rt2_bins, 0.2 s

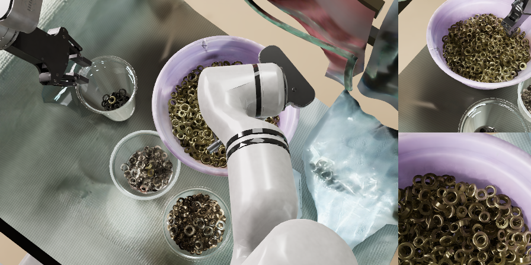R 403 -123 70, 7 -2 -100, -31 -95 0, 4. L 331 141 195, 24 -40 -88, -87 -50 0, 25. Camera 227 -156 800, 20 14 -97, 57 -82 1

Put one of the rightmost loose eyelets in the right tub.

0 126 128 144 128 128 129 255 128 128 128 128 128 128 153
